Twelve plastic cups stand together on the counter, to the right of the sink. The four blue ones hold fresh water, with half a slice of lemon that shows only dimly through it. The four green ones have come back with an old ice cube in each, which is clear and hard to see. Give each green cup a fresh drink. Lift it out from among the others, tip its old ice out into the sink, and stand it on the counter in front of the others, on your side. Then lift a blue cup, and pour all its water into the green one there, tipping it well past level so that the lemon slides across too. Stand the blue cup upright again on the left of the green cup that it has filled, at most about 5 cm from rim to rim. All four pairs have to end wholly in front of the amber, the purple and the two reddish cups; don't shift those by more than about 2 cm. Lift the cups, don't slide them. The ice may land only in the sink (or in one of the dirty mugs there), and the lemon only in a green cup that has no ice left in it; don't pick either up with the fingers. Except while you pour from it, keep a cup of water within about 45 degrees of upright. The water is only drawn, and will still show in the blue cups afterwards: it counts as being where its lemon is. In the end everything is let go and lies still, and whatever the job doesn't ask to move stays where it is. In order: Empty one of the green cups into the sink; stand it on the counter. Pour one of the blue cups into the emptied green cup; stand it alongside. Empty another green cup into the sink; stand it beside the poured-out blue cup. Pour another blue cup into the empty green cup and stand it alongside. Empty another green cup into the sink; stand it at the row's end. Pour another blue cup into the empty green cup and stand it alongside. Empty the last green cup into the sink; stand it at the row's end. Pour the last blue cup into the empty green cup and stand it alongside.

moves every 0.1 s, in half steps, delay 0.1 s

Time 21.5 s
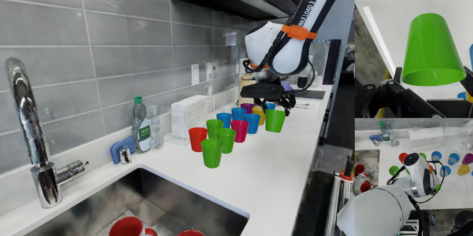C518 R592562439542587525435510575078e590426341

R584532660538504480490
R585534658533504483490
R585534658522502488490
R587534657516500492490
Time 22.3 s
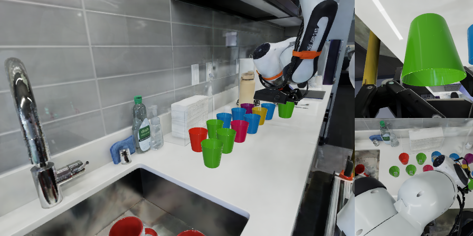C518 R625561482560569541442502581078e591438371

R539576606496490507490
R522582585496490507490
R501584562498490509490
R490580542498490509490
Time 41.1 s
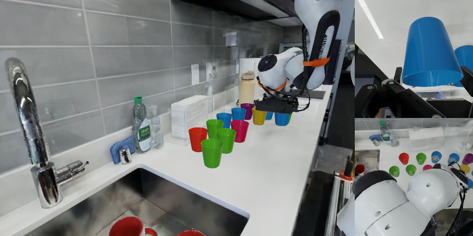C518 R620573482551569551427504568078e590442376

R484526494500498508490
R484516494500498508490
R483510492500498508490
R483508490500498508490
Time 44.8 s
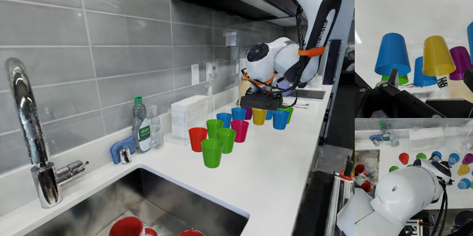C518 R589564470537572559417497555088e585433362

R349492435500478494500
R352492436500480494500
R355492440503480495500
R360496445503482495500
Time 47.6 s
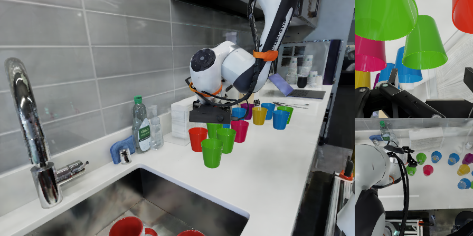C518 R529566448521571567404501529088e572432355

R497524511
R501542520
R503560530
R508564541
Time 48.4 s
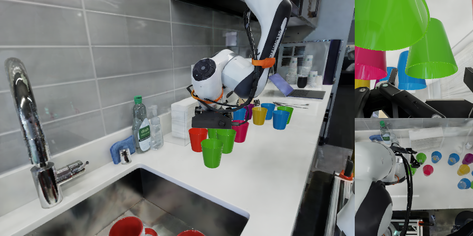C518 R533573453523570567405503530088e569436360

R504528540500498508500
R501526529500498508500
R497526519498498509500
R493526512498498509500
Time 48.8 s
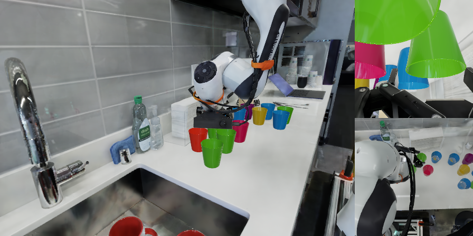C518 R534574457524569568405503530088e569437363

R492526508498498509500
R492526508498498509500
R492524508498498509500
R494522508498498507500
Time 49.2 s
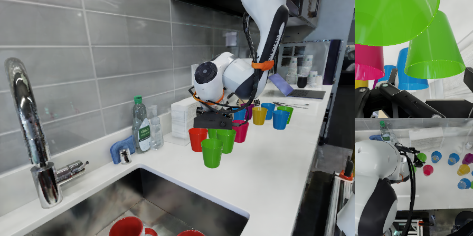C518 R534574458523570568405502530088e568438364

R498516507
R497508505499500502460
R499502502500500500460
R498498500500500500460
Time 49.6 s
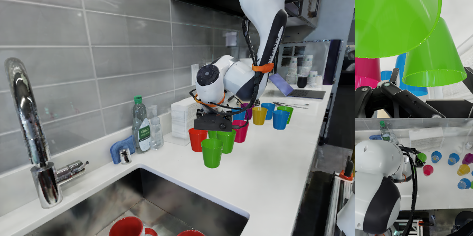C518 R534577459521571567404500529081e568439366

R500496498500500500460
R500476498500500500460
R500454498500500500460
R501420498
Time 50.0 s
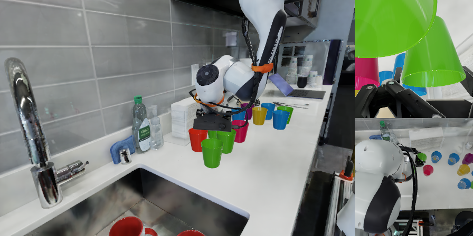C518 R533577459520571568404500529078e568439366

R505388495
R505368478497500497490
R508362459493500498490
R505382420485500500490
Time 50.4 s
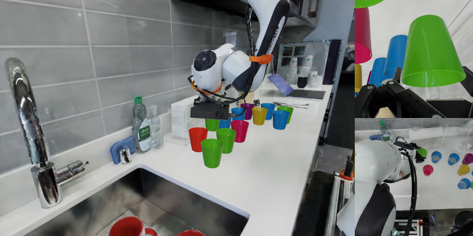C518 R531565461520571568405498530078e571435360

R501402388480500501490
R491436352472500503490
R486462324468500506490
R481482305465500507490
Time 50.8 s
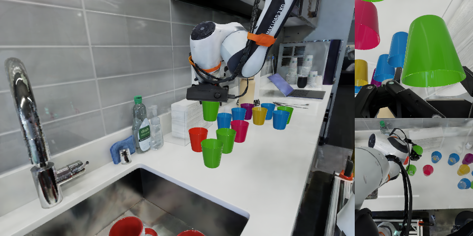C518 R527552450517578560405497531078e578428346

R481492296463500507490
R481494294461500508490
R484494298461500508490
R488494299460500506490
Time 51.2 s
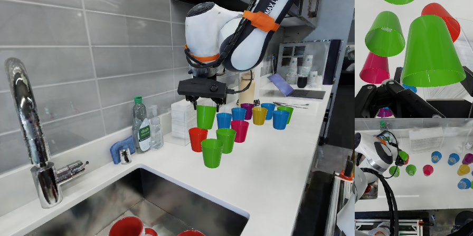C518 R518552424511589544406495533078e583425333

R491494300460500504490
R492496298460500504490
R490496298460500506490
R488500299460500506490
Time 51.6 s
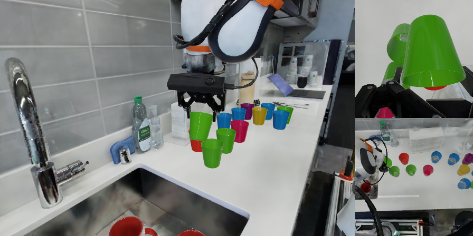C518 R511552397505596526406495535078e589424324

R489504301458500506490
R484514306458500506490
R481524313456498507490
R473540319456498507490
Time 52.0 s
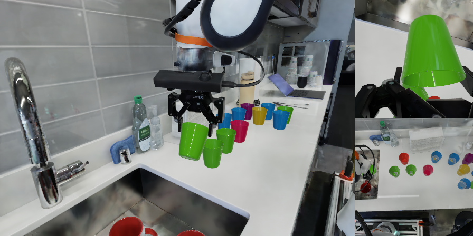C518 R504553370499600508407496538078e594424321

R467554327455498509490
R460564343457498509490
R457574356461500508490
R461572380467500506490
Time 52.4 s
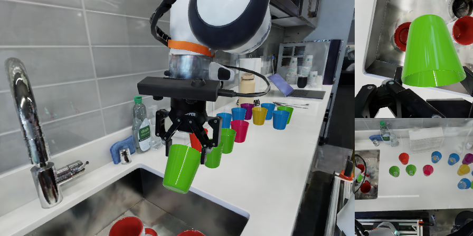C518 R497558348493599490408497539078e593424322

R466566397470498505490
R478544431478498502490
R488524460485496500490
R494510477490496501490
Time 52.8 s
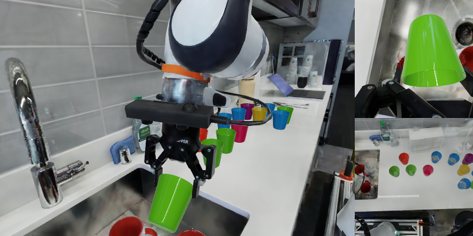C518 R491567333489597477408499540078e582425325

R499502482492496500490
R503500481492498500490
R505500480494498500490
R506502482494498500490
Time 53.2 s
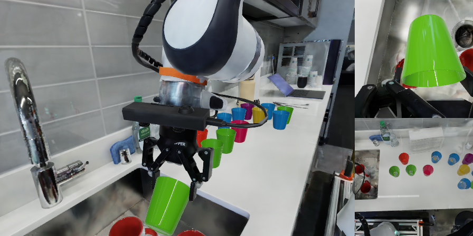C518 R490568332488596475408499540078e579425326

R507502486
R508502492
R509500496
R508500498
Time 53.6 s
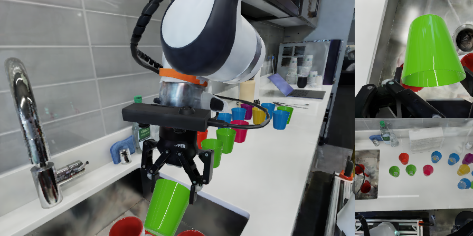C518 R490568330488596474408499539078e579425326

R506498499
hold
hold
hold
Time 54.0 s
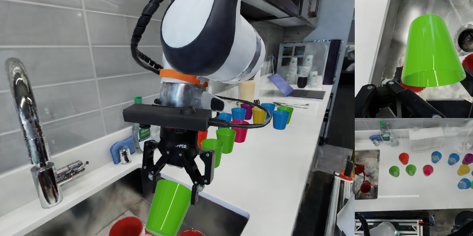C518 R490569330489596473408500539078e579425326

hold
R500496498489500505490
R499496496476500510490
R497494497461500516490
R495494497450498523490
R489492499441498527490
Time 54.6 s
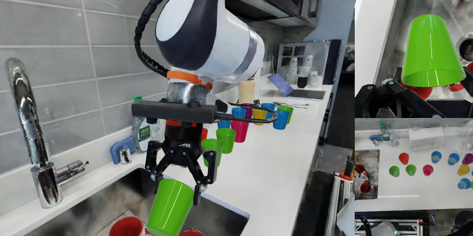C518 R491568329485592463408501539078e579425327

R484496504435500529490
R484500510435500529490
R483506515435502527490
R485514514446500522490
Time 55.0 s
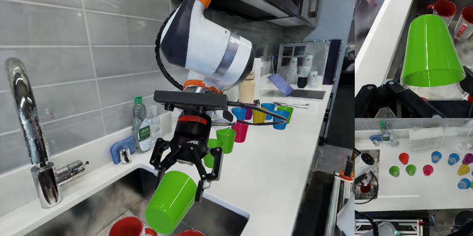C518 R491564326471567431408500538078e574426333

R487520514453500516490
R493524514469500508490
R500524515480500503490
R521518528496502493490
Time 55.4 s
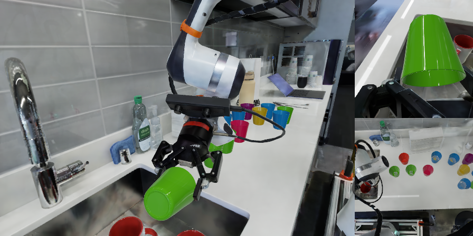C518 R490563327465546418408498539078e564430340

R543508539509504485490
R580498562521506476490
R613490581533508467490
R639484601544512460490
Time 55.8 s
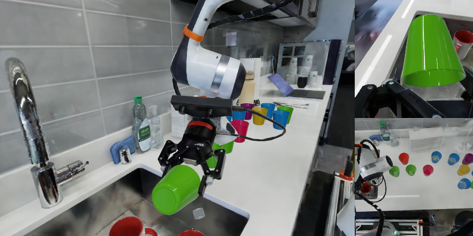C518 R495565332466549420408500539078e566430341

R650478613549514459490
R649480623553516458490
R644488631556518459490
R636498639556520459490
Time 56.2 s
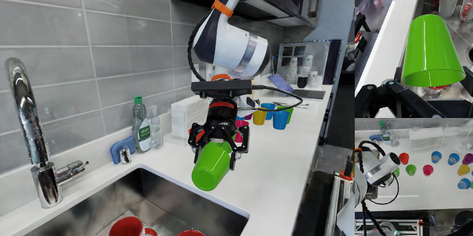C518 R515563350475570433410509542078e584425336

R632506646556520461490
R627512651556518461490
R624514654556518459490
R622516655556518459490
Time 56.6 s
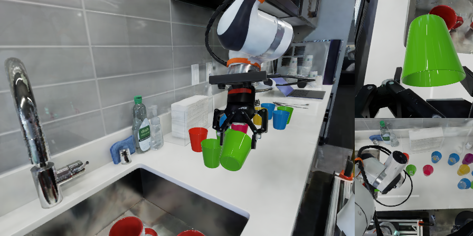C518 R534563371486588455415513551078e596424329

R618514656556516459490
R616514656556516461490
R614512659556514461490
R613512659556514461490
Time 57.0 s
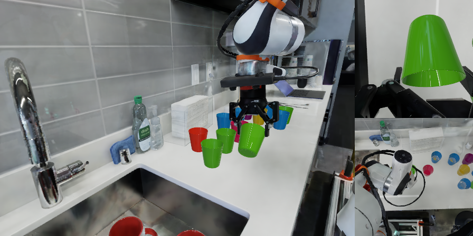C518 R553564394503598479421515560078e597424327

R611514660554514462490
R605516663554514462490
R602516666552512462490
R598518669551510464490
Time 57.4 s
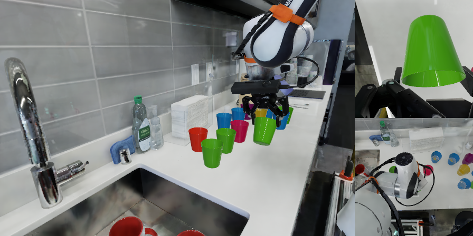C518 R572564416523597505428513569078e594424330

R593520670551510466490
R588522670549510467490
R584526669548508469490
R573536657543506475490
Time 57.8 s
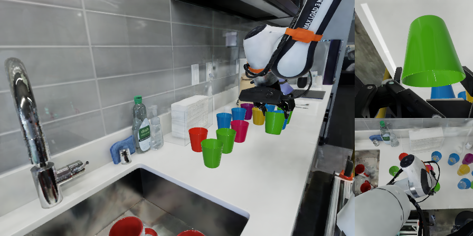C518 R591564438543586527435509576078e590426342

R565546644538504478490
R548558618529502484490
R534566594520502489490
R513568567513500495490
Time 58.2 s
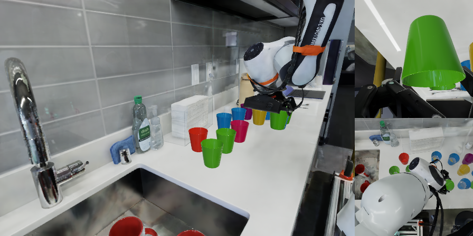C518 R604567456555574540439502579078e586431357

R500568548508498498490
R491558531504496501490
R487550522502494501490
R485536516503494503490
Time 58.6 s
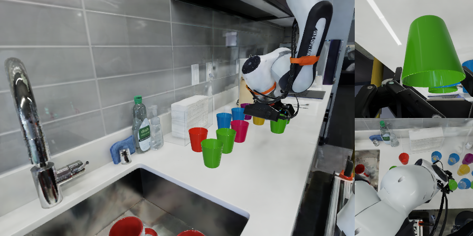C518 R607574462558571541440502580077e584436366

R485526512501494504490
R484522510501494504490
R484520508501494504490
R483520506501494504490
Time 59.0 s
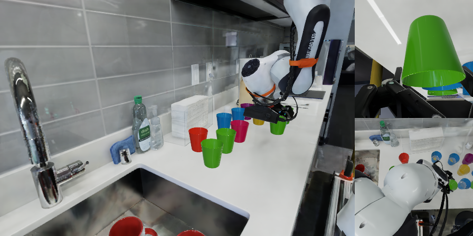C518 R607575463558570542440502580077e583437368

R483520506501494504490
R483520504501496504514
R483516504500496506511
R486512503499498504511
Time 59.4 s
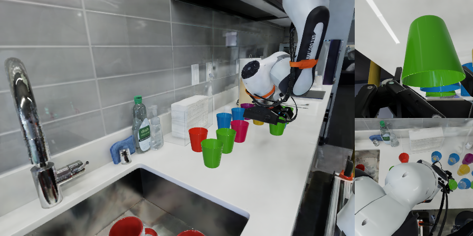C518 R606576463557570543439501579081e583438369

R492506502499498504505
hold
hold
hold
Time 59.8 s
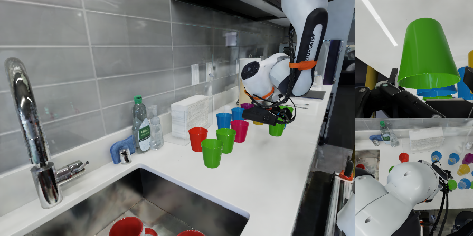C518 R605578464555571543438500579088e583438370

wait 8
R497478495
R494460491
R483436492
R476418487500498498500
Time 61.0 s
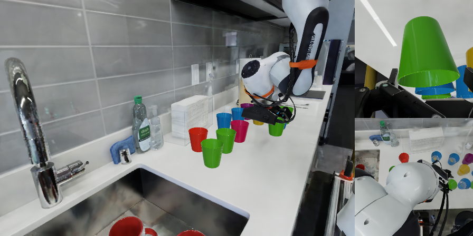C518 R604576465555571544438499578088e583437369

R456414499497492497500
R441416511497486497500
R419434539497478495500
R404454561497474495500
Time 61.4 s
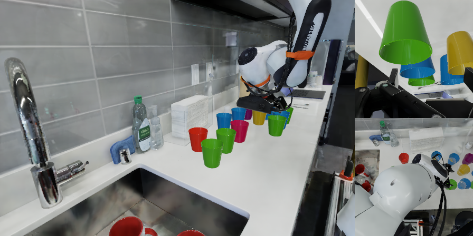C518 R597565468551571548434497575088e584434363

R394482585495470495500
R387504601495470495500
R394528601495472495500
R401544599495476495500
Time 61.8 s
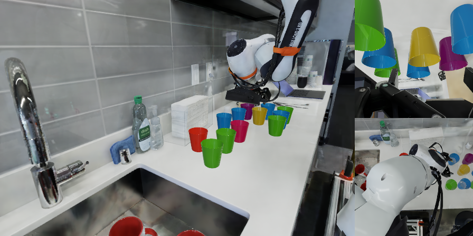C518 R581559479544570556423497564088e582435364

R417550587495482495500
R429548578495484497500
R452538554495490497500
R471526534495494497500
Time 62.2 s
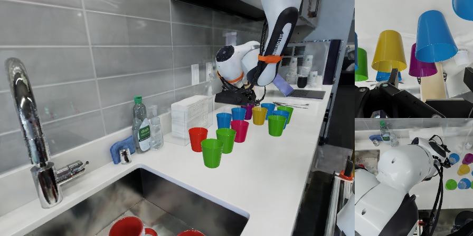C518 R570563490539570560417498556088e577441372

R484518518495498497500
R490512509
R491510504
R491510504
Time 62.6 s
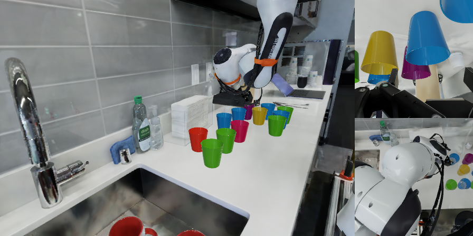C518 R568565493538570560416499555088e576443375

R493510504
R497508503
R500504502
R504500501
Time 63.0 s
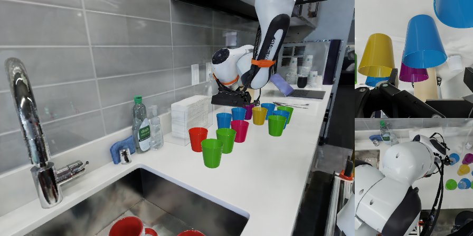C518 R567566494538571559416500554088e575444376

R504498501
R504496499
hold
hold
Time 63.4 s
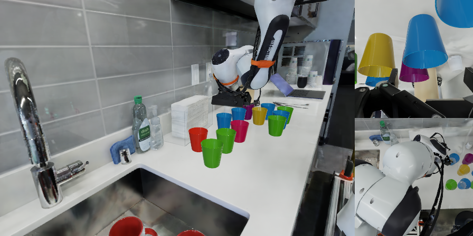C518 R567566494539571559416500555088e575444376

hold
R497512505
R497524513
R503542520
R509556527
R517556533
R520550536
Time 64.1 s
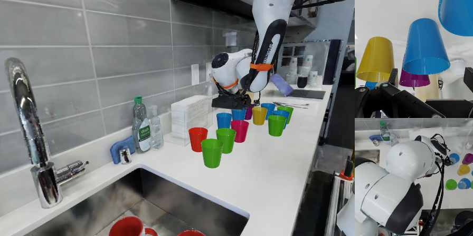C518 R568571495540571558416502555088e574447379

R520536540
R521526542505498505500
R520516536505498505500
R520512530503498505500
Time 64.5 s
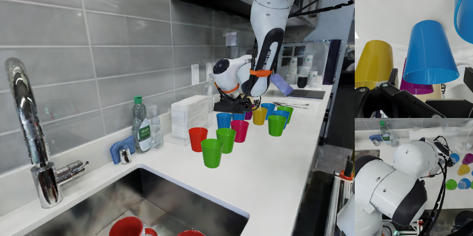C518 R571575499541571558417503555088e573451383

R511510520503498505500
R505508513503498505500
R501506510
R500506508
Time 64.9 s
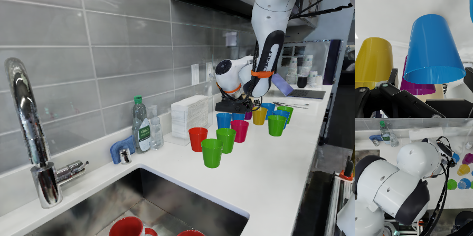C518 R573576502540571558417502555088e574453385

R500506506
R501506506
R501506504
R501504504
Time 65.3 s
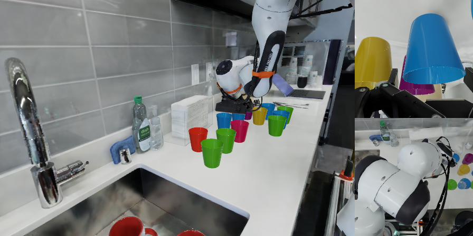C518 R574576502539571559416501554088e574453385

R499502502500500502460
R496500501500500500460
R496500499500500500460
R498500499500500500460
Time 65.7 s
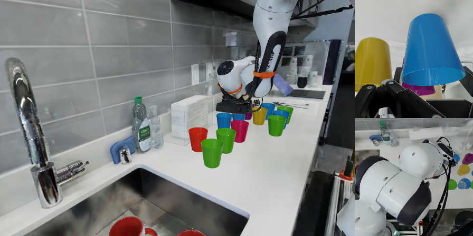C518 R574577503538571559416500554078e575453386

R501478498500500500460
R501458498500500500460
R501422498
R503390495
